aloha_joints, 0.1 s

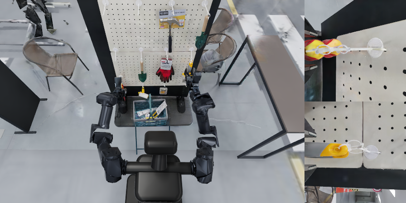R joints -37 -19 7 -110 -33 50 -20, 671 -236 576, 100 4 0, 4 -100 0, 45. L joints -43 26 -12 -85 59 72 35, 652 283 337, 73 2 -68, 3 -100 0, 45. Camera -163 44 1515, 52 -1 -86, 1 -100 2
[-0.744, 0.446, -0.211, -1.482, 1.031, 1.259, 0.603, 0.43, -0.639, -0.340, 0.129, -1.927, -0.573, 0.878, -0.342, 0.42]

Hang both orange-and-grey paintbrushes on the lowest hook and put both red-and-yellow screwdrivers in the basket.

[-0.750, 0.447, -0.220, -1.471, 1.025, 1.251, 0.595, 0.15, -0.645, -0.340, 0.137, -1.918, -0.573, 0.872, -0.346, 0.08]
